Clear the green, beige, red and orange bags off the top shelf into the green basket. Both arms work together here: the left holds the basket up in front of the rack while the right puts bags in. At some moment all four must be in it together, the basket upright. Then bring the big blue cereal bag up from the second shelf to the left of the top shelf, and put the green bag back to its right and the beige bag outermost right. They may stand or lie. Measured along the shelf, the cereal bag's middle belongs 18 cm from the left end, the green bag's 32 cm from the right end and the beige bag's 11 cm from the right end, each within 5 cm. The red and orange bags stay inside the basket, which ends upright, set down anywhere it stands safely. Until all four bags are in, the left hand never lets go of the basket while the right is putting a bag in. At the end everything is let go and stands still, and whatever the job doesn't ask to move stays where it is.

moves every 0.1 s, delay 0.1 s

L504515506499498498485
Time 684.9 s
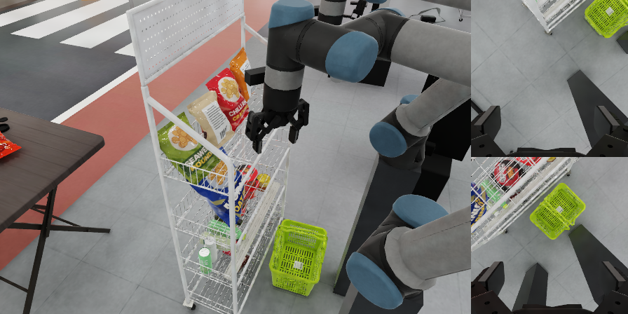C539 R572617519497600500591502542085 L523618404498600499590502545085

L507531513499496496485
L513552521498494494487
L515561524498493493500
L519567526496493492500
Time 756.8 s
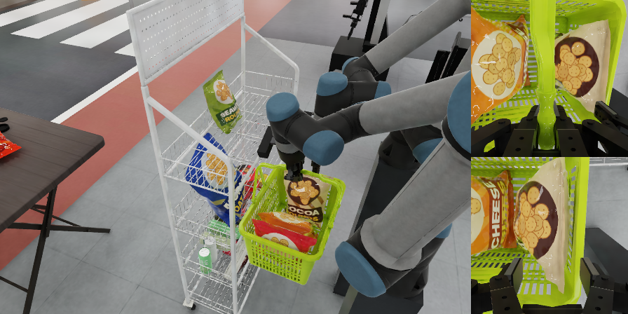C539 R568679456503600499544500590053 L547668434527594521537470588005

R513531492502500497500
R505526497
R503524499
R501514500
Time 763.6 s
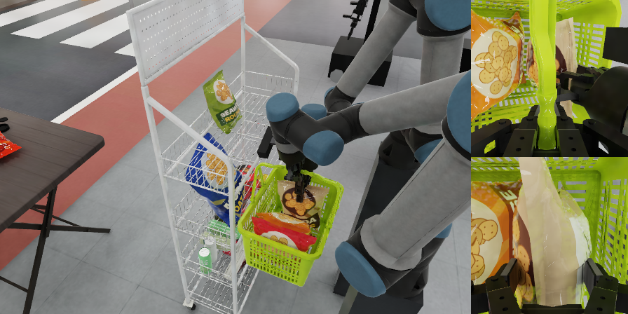C539 R556701447499599483544516588055 L547668434527594521537470588005

R500501500500500500460
R500500500500500500460
R501500500500500499460
hold
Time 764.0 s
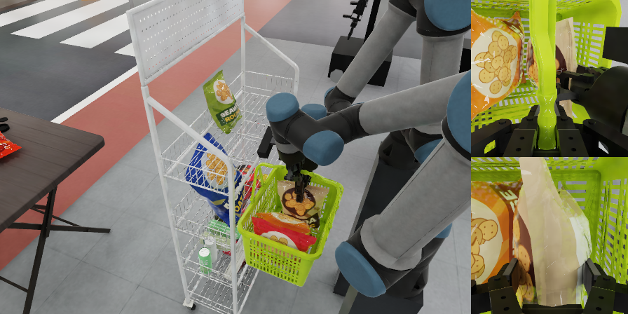C539 R556701447499599483544516588054 L547668434527594521537470588005

hold
hold
hold
R501486506
R503471512
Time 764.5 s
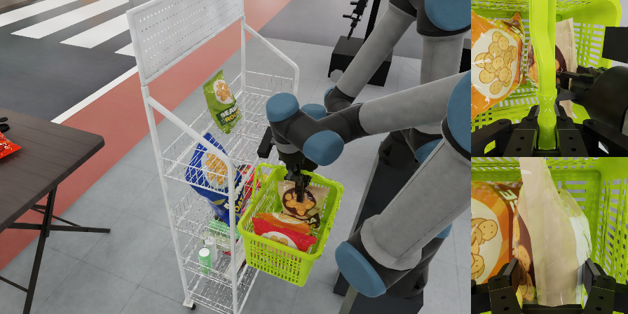C539 R556701448500599483544515588054 L547668434527594521537470588005

R503452521499499503490
R503443525499498505490
R502434528498498507490
R503430527498498507490
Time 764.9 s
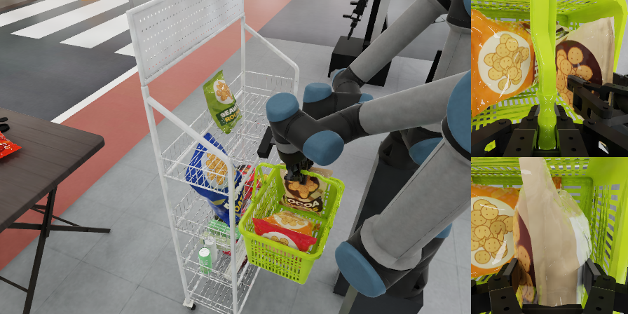C539 R558682456497598482541518589054 L547668434527594521537470588005

R500426524498499506490
R498425521499499504490
R497428518
R497432517
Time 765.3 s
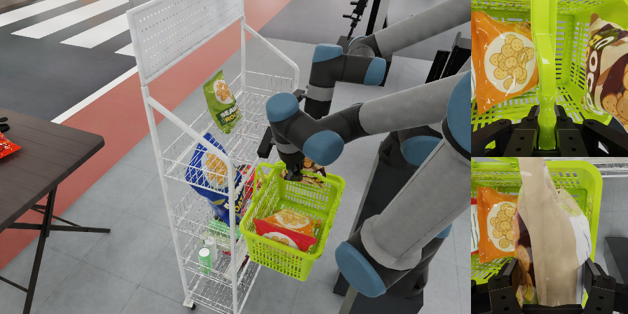C539 R559659463492598480539522589054 L547668434527594521537470588005

R497446513
R497458509
R498478504
R498489502
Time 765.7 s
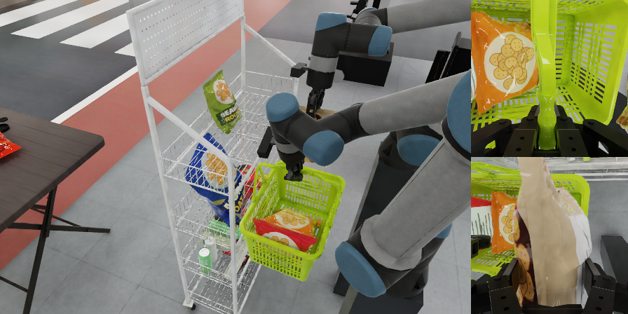C539 R558640467492598480539522589054 L547668434527594521537470588005

R498497501
R498498501
R498498501
R499498500
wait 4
R498500518501492500490 L502516500497500501496
R497500536502484501490 L504532500493500502496
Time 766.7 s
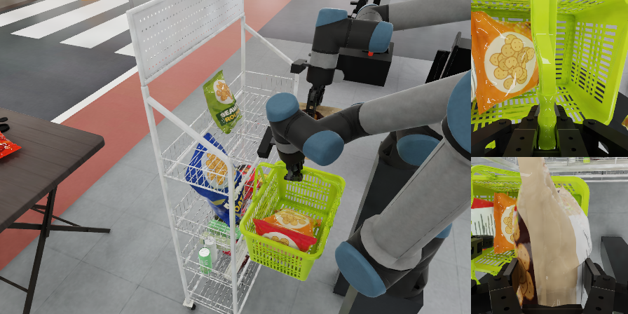C539 R558640468492598480538522590054 L547668434527594521537470588005

R496501561503473501490 L505553501488500504496
R496501570503468501490 L504563501486500505496
R495502578503464501490 L502572502485500506496
R495502578503465501490 L499573502486500505496
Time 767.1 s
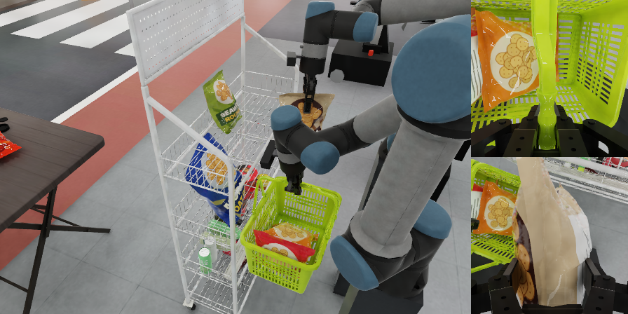C539 R557640489497598481507519598054 L548687435522597508538484591005

R495502579503465501490 L497574504488500505496
R495502578503465501490 L496574505490500504496
R496502578503465501490 L497574505493500503496
R496502578503465501490 L498574505496500501496
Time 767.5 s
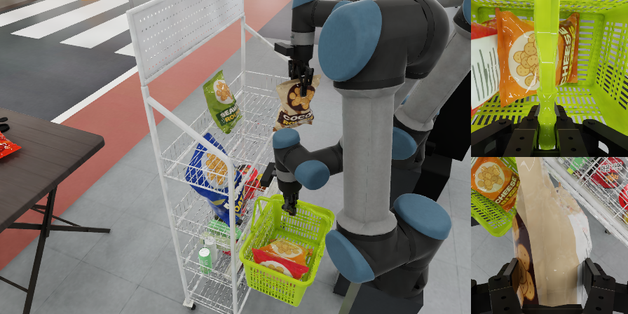C539 R555641520504599485458515589054 L546717437516599493539500592005

R495501579503465500490 L501574503
R495502579503464501490 L502574502
R490502578503466501490 L504574499501500499496
R485503576503468501490 L505575498
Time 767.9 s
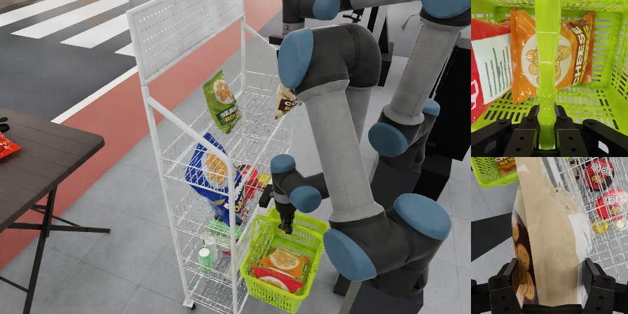C539 R553641545508599491427512567054 L547740439515599493539501592005

R468505568502476500490 L506575497
R456507561502481500490 L506574496
R442509548501491500490 L506573494
R436509539501495500490 L507574493
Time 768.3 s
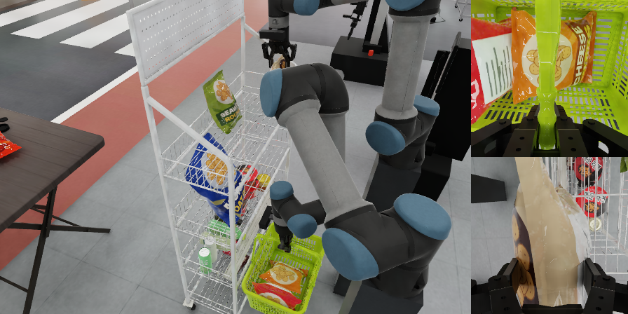C539 R541643569509599496410510543054 L548767438516599494540499592005

R441514527 L508574491
R450518522 L508574490
R468524513 L508573488
R479527509 L508573487499499500496
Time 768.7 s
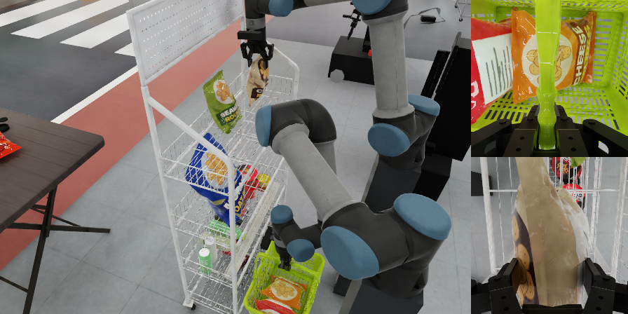C539 R520649580509600496409510541054 L551797436516599494540499592004

R491519503 L508572486
R496510501 L508571486
R499503498499500500522 L506563488
R500503498499500500522 L505556490
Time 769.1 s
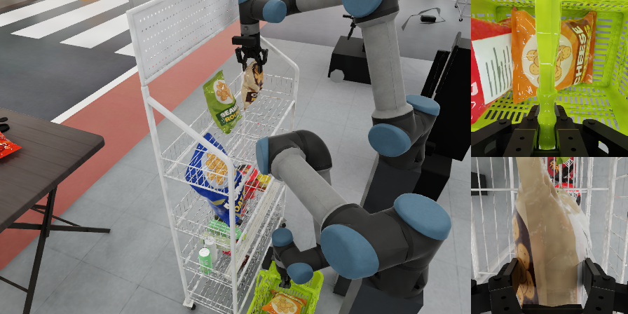C539 R518653581509600497409509541054 L553820432516599494539500592004

R497500500502500506521 L503545492
R495496502505500511514 L503539493
R491494504507500516500 L503530494
R489494505507500516500 L502525494
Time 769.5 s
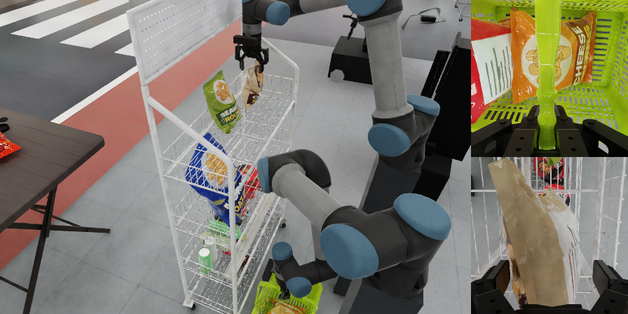C539 R516652582497600501409497541075 L554837431516599494539500592004

R481499508507500516505 L502514495
R476502510507500516505 L501507496
R475500511506500514505 L501501496499500500540
R480497509505500511500 L501501496499500500540
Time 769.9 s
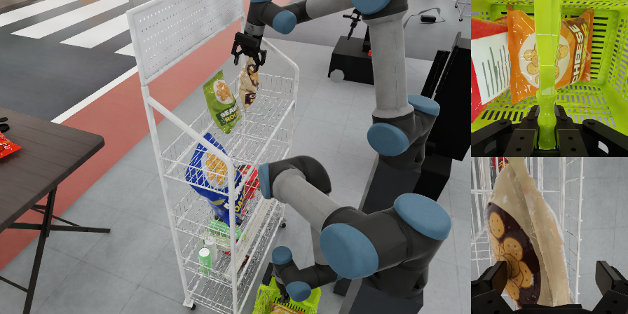C539 R509651585479597510411477539080 L554840430516599494539500592004

R491488504502500506500 L501501495499500500540
R501482500 L501501496499500500540
R521484492 L501501496499500500535
R535490487 L501501496499499500523
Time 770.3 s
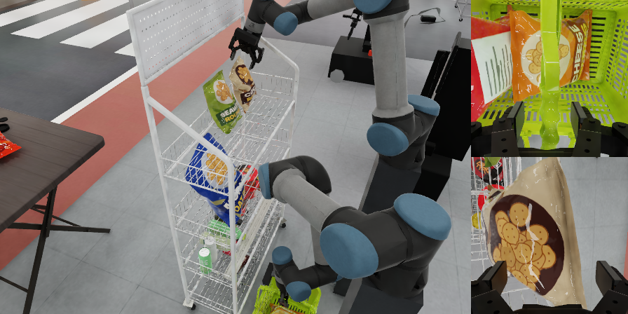C539 R507645586472595512413469539080 L554841430516599494539500592056

R553501477499498501500 L500484497500500500510
R561506471498496502500 L499468498
R563518465495493504460 L494445501501505503460
R559526464494491506460 L490436504501508505460
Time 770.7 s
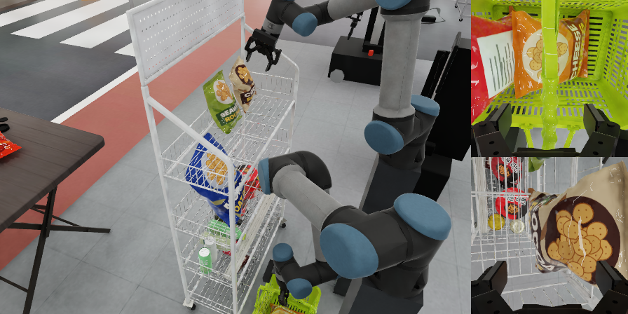C539 R528647576469595508412468536078 L554831431515599494540499592064

R554536462493489508460 L484430508503514509460
R552540462494488509460 L480431510504517511460
R548544460493488509460 L475433513506522514467
R546545460493489509463 L473433514506524515477
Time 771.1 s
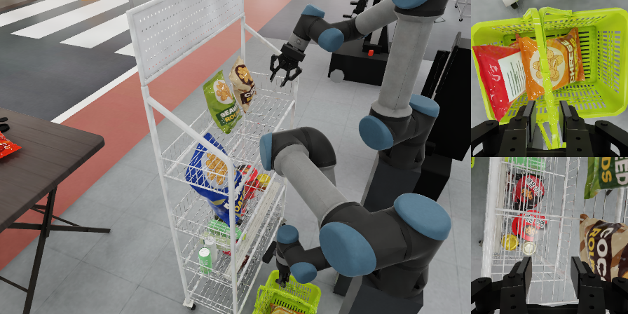C539 R547661562459591495411462526022 L547806435501600498558501581008

R541548458493489510478 L471435515506526516492
R538550458494489511492 L471434514506526517500
R529555459493488513500 L469435514506527518500
R523559460492488514500 L468435514506527519500
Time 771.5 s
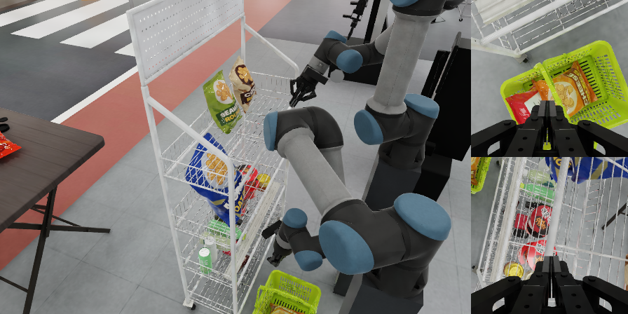C539 R559677549450585483414453518001 L537785440483598508578509562001

R511563462491488516500 L465437516506527522499
R504565463491488518499 L464438516506527525499
R489564466492489521499 L462443517506525528499
R479563467493490523499 L462447517505524530499
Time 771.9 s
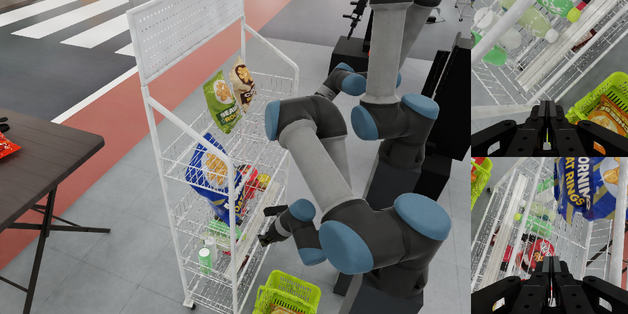C539 R562699536438570466423437511001 L525762447461589526590529534001

R465558471495492523499 L463455516504520532499
R457555474497493523499 L465461515503518533499
R446547481500495524499 L468472512503515535499
R440542484501496524499 L470478510503513536499
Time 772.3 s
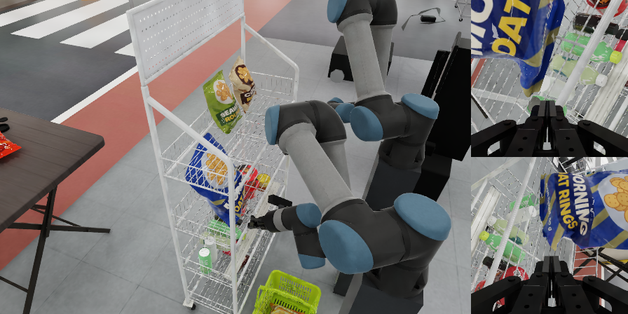C539 R549720526424547456444418508001 L512745454439566544577562514001

R436530489501496522499 L474486502502508537499
R436522489500495519499 L478487499501505537499
R446511492500496514499 L482487493500499535499
R457506492499497509499 L485484492499495533499
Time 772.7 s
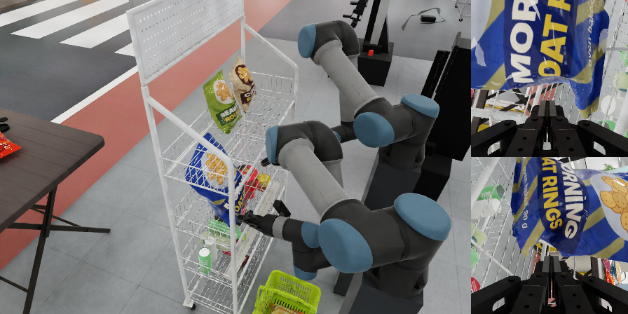C539 R524731522416524451470405504001 L501738456419525553536593511001

R472501494499498504499 L488483490498489527499
R480500494 L490483491498487524499
R491500496 L488486493498486518499
R496501497 L485489496498486514499
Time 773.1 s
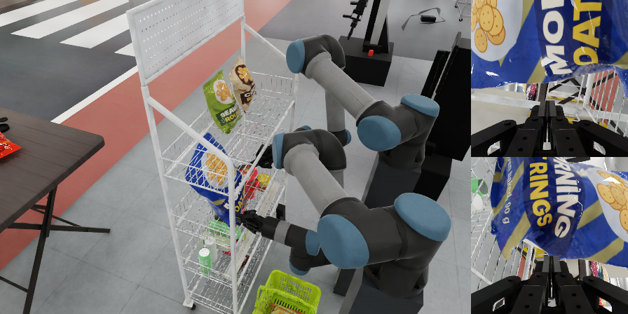C539 R516731521416521450473404504001 L497731453408498540503599513001

R500502498 L480493500498489507499
R500501498 L476494503499493504499
R501501498 L483497502499497501499
R501501498 L492498501
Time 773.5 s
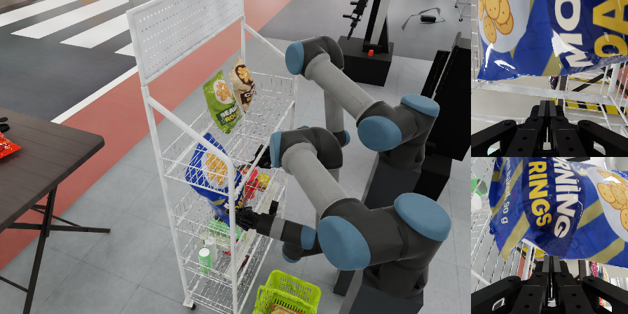C539 R515731521416521450473404504001 L491729454405492531495599511001

R500501498
hold
hold
R501501498
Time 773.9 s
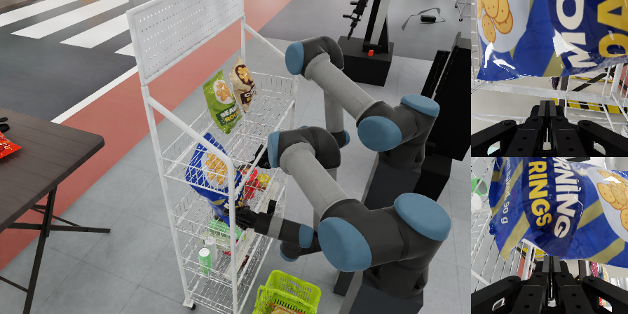C539 R515731521416521450473404504001 L490728454405492530495599511001

R501501498
hold
hold
R489500500
R477500501
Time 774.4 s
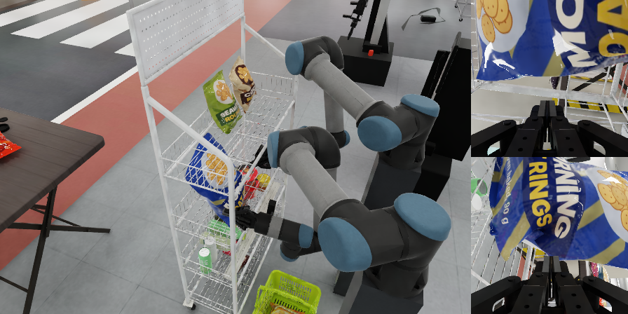C539 R515731521416521450473404504001 L490728454405492530495599511001

R466500501 L490499503
R464500501 L481498508
R463500501 L472497512
R463500502500499501499 L471497513
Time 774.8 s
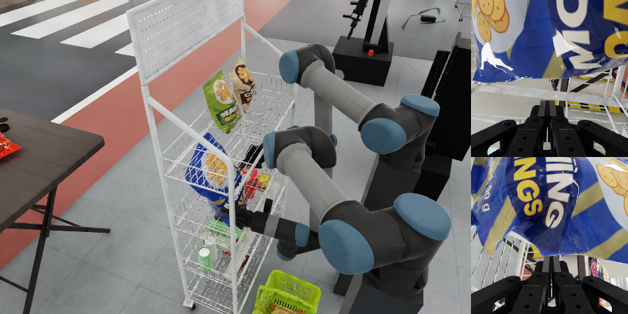C539 R504731521416521450473404504001 L486728455405492530495599510001

R469501501 L475497511
R474501501 L480497509
R486501498 L490498508
R493500495 L496499508
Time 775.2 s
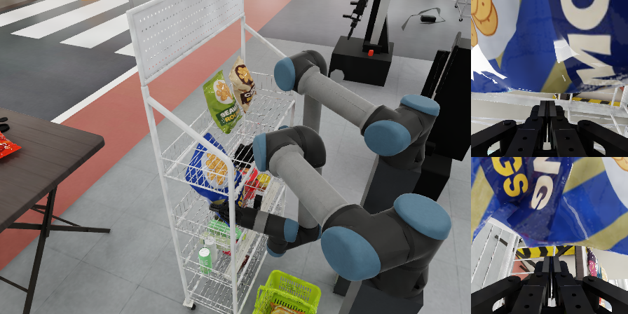C539 R493731522416520449474403504001 L477727459405492530495599510001

R498501493 L501499508
R498501493 L501499508
R499501496 L501499506
R500501497 L501499505
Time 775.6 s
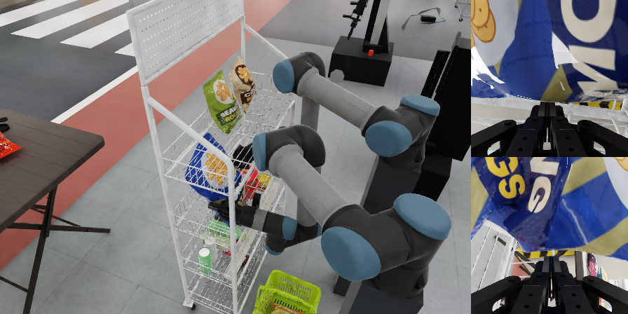C539 R492731520416520449474403504001 L476727461405492530495599510001

R500501498 L501499505
R500501498 L501499505
R500501498 L501499504
R500501498 L502499503
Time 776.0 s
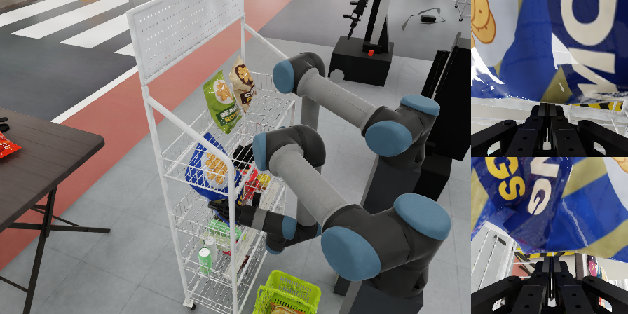C539 R492731520416520449474403504001 L476727461405492530495599511001

R500501498 L502499503
R500501498 L501500503
R500501498 L501500503
R500501498 L501500503
R500501498 L502500503
R500501498 L502500503
R500501498 L502500503
R500501498 L501500503
R505499497500502497499 L506499502500501498499
R511498496500503495499 L510497502500502496499
R518497495499504493499 L514496501499504494499
R520496495499504493499 L515496502498505494499
R524495494498505491499 L517496501498505493499
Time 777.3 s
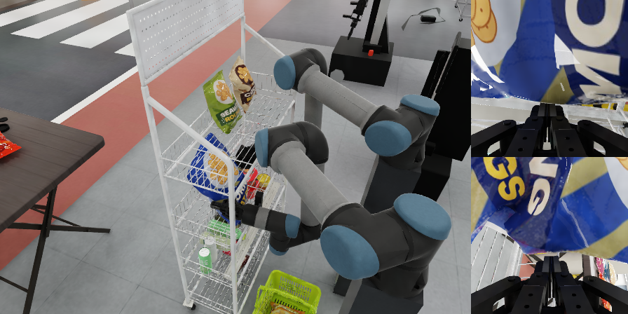C539 R496730519416525452468405506001 L479726460405497531500600510001

R526495494498505490499 L519496502498505492499
R532495493496505489499 L521496501497506490499
R535495492496506489499 L523496501496508489499
R540494489494506488499 L527495500495508488499
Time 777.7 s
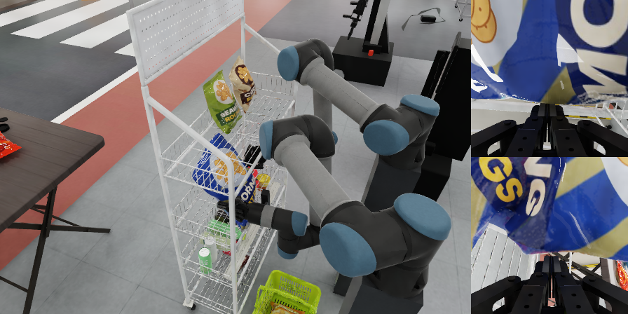C539 R507729517417534457457410512001 L486725459407509537512599505001

R542493488493506487499 L529494500495509487499
R545492488492505486499 L531493500494508486499
R545491488492505486499 L531493500494508486499
R543490488491504487499 L531491500493507486499
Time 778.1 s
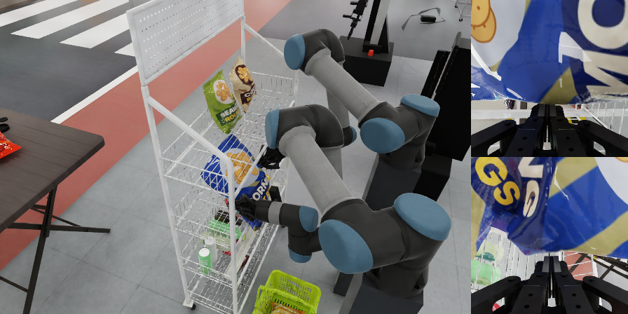C539 R524727512421546459442422525001 L497722458415529544530595495001

R540488489491504488499 L531490500493507486499
R535486491492502489499 L530489500493505485499
R532485493493500489499 L530489500494504484499
R527485496493498491499 L528489501494502483499
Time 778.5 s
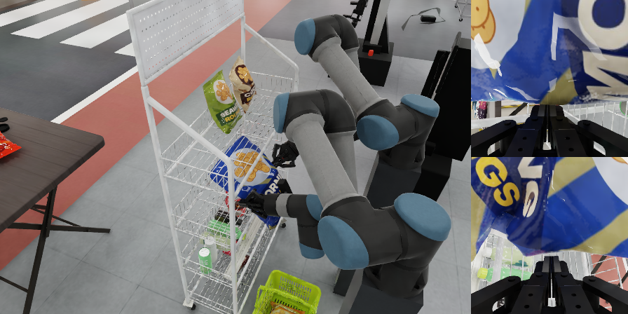C539 R537724509426552457434433534001 L506719456424546545544589485001

R524486498494497491499 L527489502495501483499
R521489500494497492499 L525492503495500483499
R520492501494497492499 L524495504495500484499
R520496501493497493499 L523500505495501484499
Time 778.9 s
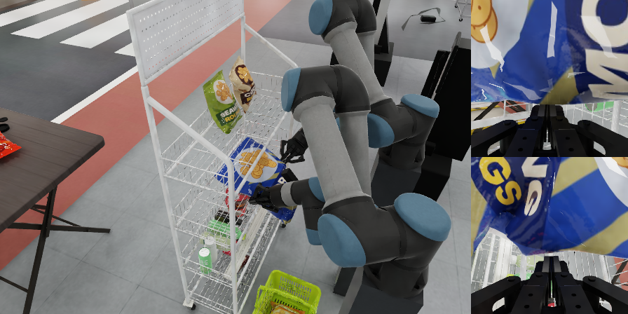C539 R545720509434556450425444537001 L515716456435564541562576479001

R521499501493498493499 L523502506494501484499
R523502501492499493499 L523504507494502483499
R524503501491499493499 L522504507494502484499
R525502500491499493499 L522504507494502484499
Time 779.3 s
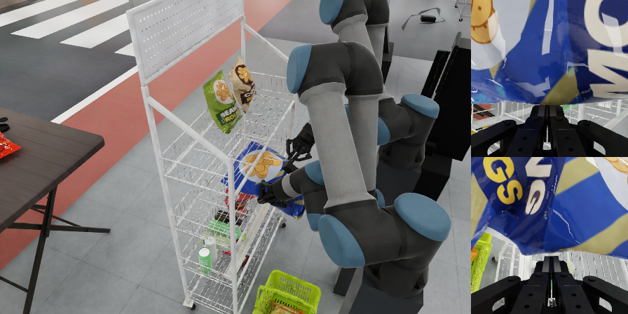C539 R553720509440557444420455540001 L522717457450579535575560472001

R525501499491499493499 L523503506493501484499
R523498499492500494499 L522499506494501486499
R521496498492500495499 L521497505495501488499
R512496499495500497499 L513497505498501493499
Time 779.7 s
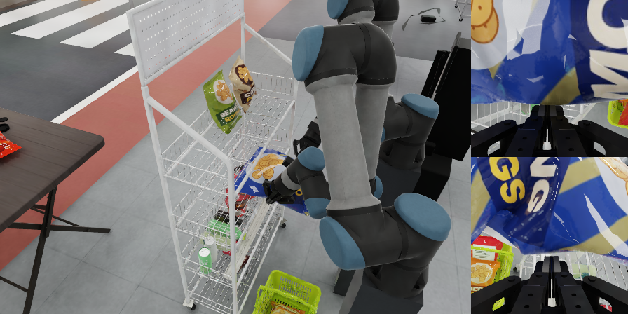C539 R563720509446555436416467544001 L531718458468591527585541466001

R505498498 L506498505500500496499
L501499505
L501499504
R500499498 L501499504
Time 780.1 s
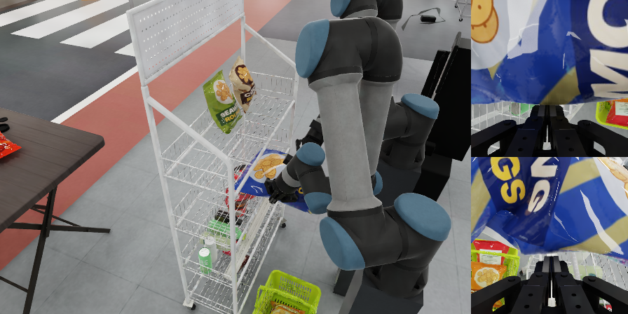C539 R564719509446554435416469544001 L532718458470592526586538466001

R500499498 L501499504
R500499498 L501499504
R500499498 L501499504
R500499498 L501499504
R500499498 L501499504
R500499498 L501499504
R500499498 L501499504
R500499498 L501499504
R512491496496499498499 L513492503498500494499
R524484495492498495499 L525486501495500487499
R534472493489497494499 L535474499494500482499
R534466491489497495499 L537469497495499482499
R532460490491497497499 L536462495497498484499
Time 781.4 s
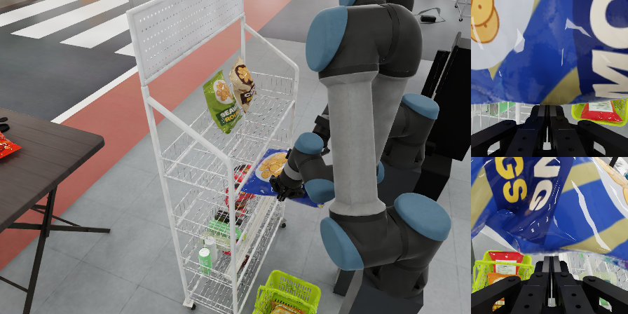C539 R572713508451551429413478545001 L541712456485597519591521464001

R530459489492496497499 L535462494498498485499
R527457489493496499499 L533460493499498486499
R525456488493496500499 L532459492499498487499
R517453490495496504499 L525455493501497490499
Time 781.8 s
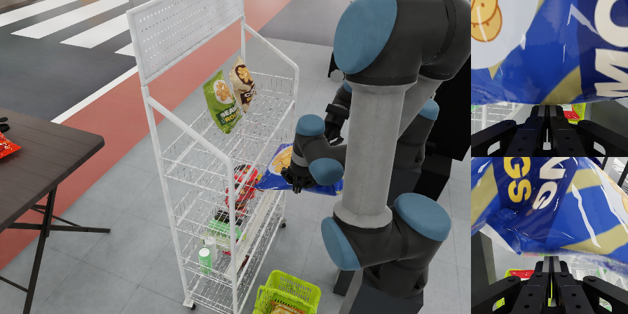C539 R583698505456545422411485542001 L553699453503599515594503466001

R511451491497495507499 L519453494503496493499
R494451496501494512499 L503453499507496499499
R482453500504494515499 L491454503509496504499
R467459505506494517499 L477460507511496510499
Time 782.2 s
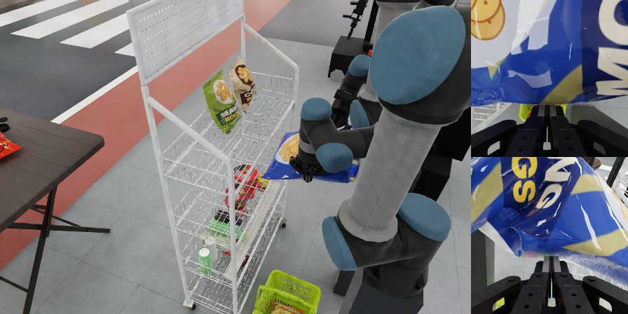C539 R584679503456539419411473536001 L556680450507598521596500471001

R462463507507495517499 L470464509511496512499
R456468509508495517499 L465468512511496514499
R455469509508495517499 L463470512510496514499
R453471510508494517499 L462472512510496515499
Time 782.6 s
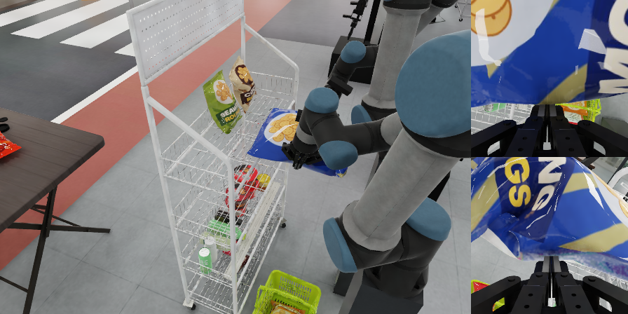C539 R571668507453537420416454528001 L546670452492595531596516477001

R453472509507494517499 L461472512510496515499
R452473509507494516499 L461473512510495516499
R451474508507494516499 L460474511509495515499
R450475507507493516499 L460476510508494516499
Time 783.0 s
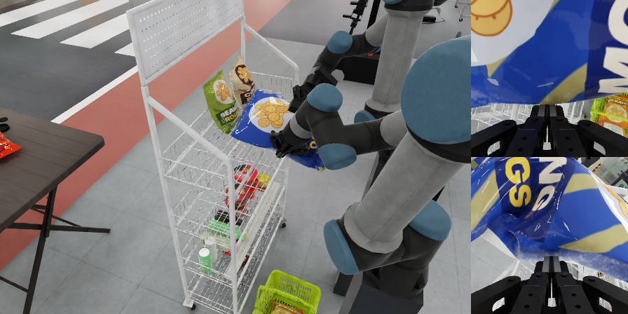C539 R551657511451535420427433515001 L530660455469586541591539487001

R449477506506492516499 L459477508507494516499
R449480505505493516499 L458480507505493516499
R448484503505493516499 L456483506504493516499
R447490502504495516499 L454487505501493517499
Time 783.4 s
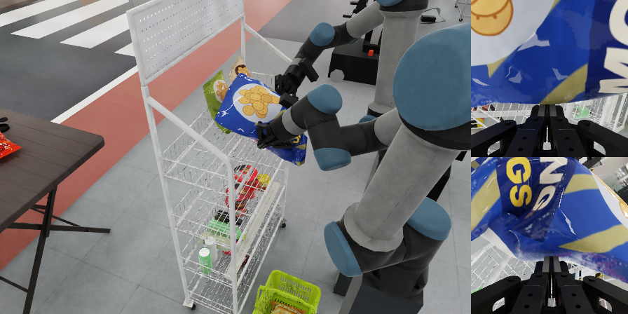C539 R533650514451531418442419504001 L515654457449575542582557497001

R446494501504496516499 L453489504500493517499
R447500500502498516499 L454492503498493516499
R449503499502498516499 L455494503497493516499
R454507498501499515499 L459498502496493515499
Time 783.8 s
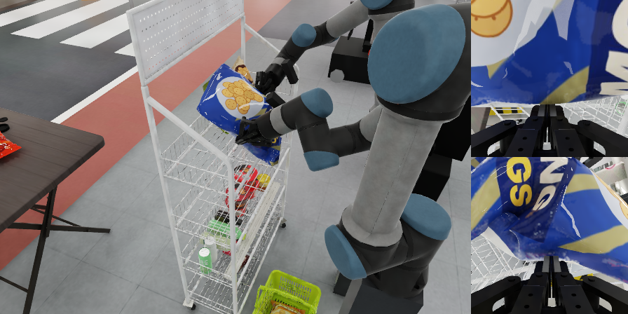C539 R513649515448524418460408499001 L498651457431563535568573502001

R459507498501500513499 L462499502497494513499
R464509498501501512499 L468502503497494511499
R467510498501501511499 L470503504497495511499
R472513499501502510499 L476507504498495510499
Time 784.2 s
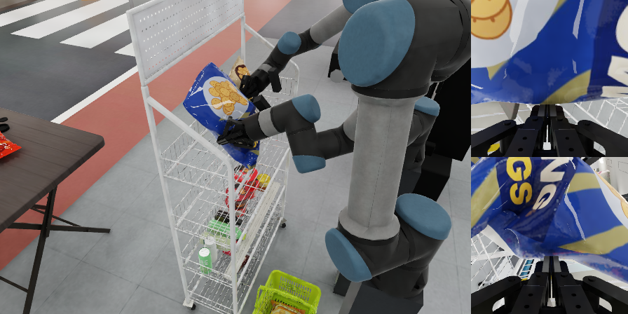C539 R501651515444517419473404498001 L487651456421554527557582504001

R476514499501503510499 L479509505499496510499
R486516499501502505499 L488514505499498505499
R494517498 L495517504
R500517497 L500517503
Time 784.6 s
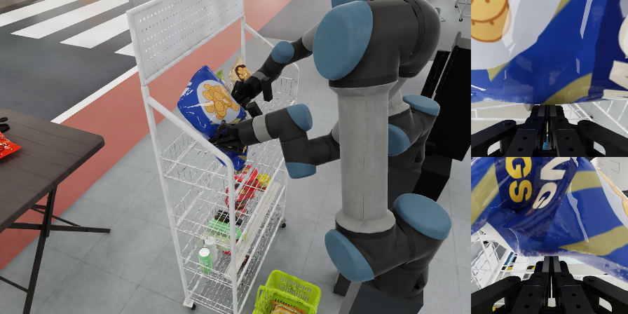C539 R494657516440512421483402498001 L480655457414547522549587504001

R500517496 L500517503501500499499
R500511496 L500510503
R500505496 L501505503
R502500503 L500501497
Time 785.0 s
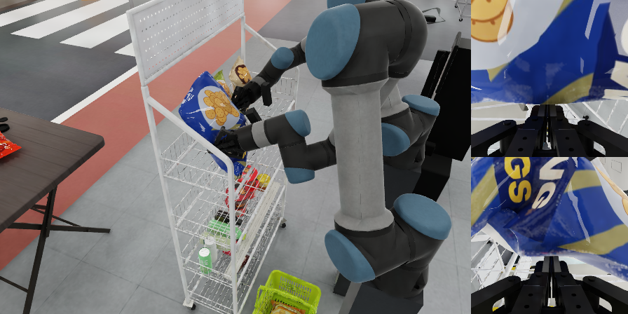C539 R494662516440513421483402497001 L480660457415548521550587504001

R503500509 L498503490
R502500509 L498503491
R501500504 L499502496
R514500497500500499499 L512495498
